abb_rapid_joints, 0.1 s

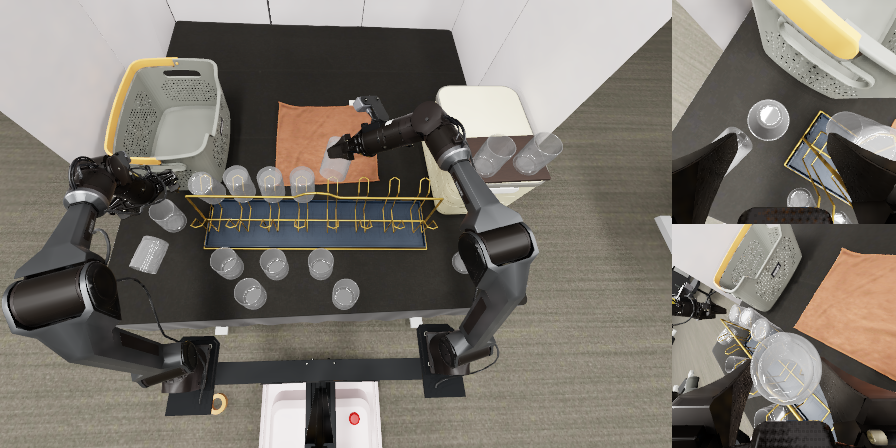R joints 15 113 -104 43 64 -27, 444 -63 269, 24 71 -67, 53 -67 -52, 67. L joints 17 100 -74 -1 51 -17, 385 406 161, 29 7 -96, 52 -85 9, 97. Camera 0 0 850, 40 -6 -92, -5 -100 4
T_ROB_R: MoveAbsJ [15.1,113.2,-103.9,43.5,63.6,-26.6], vmax, fine, tool0;
T_ROB_R: g_MoveTo 67.2;
T_ROB_L: MoveAbsJ [16.8,100.4,-73.5,-1.0,50.5,-16.7], vmax, fine, tool0;
T_ROB_L: g_MoveTo 96.8;

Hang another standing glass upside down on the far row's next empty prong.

T_ROB_R: MoveAbsJ [16.2,115.7,-107.3,40.9,63.8,-30.7], vmax, fine, tool0;
T_ROB_R: g_MoveTo 56.0;
T_ROB_L: MoveAbsJ [17.1,102.1,-70.5,4.9,43.8,-16.5], vmax, fine, tool0;
T_ROB_L: g_MoveTo 97.7;
